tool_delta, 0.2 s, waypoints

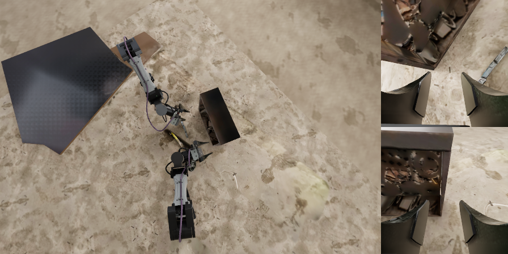R 99 879 73, 94 1 35, 35 -1 -94, 55. L -27 958 279, 88 40 -26, -44 50 -75, 54. Camera 1070, 0 98 21, 100 0 0

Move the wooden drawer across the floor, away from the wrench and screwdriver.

R500500500500500501499 L522462493528512474501
